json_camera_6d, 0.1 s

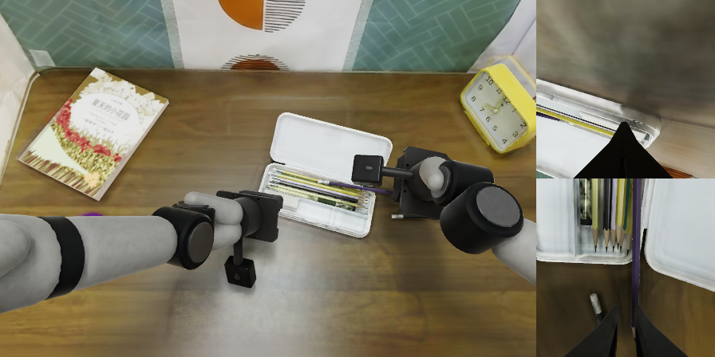R 222 26 668, -10 24 97, 18 -95 25, 13. L -1 49 674, 38 -8 92, -92 -12 37, 0. Camera 664, 3 -40 -92
{"right": {"position": [0.222, 0.026, 0.668], "rotation": [-0.979, -0.197, -0.051, 0.178, -0.952, 0.251], "gripper": 0.013}, "left": {"position": [-0.001, 0.049, 0.674], "rotation": [-0.080, 0.990, 0.118, -0.921, -0.119, 0.371], "gripper": 0.000}}

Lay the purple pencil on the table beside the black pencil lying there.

{"right": {"position": [0.215, 0.022, 0.673], "rotation": [-0.979, -0.197, -0.048, 0.180, -0.954, 0.239], "gripper": 0.014}, "left": {"position": [-0.002, 0.051, 0.676], "rotation": [-0.080, 0.991, 0.109, -0.925, -0.115, 0.363], "gripper": 0.000}}
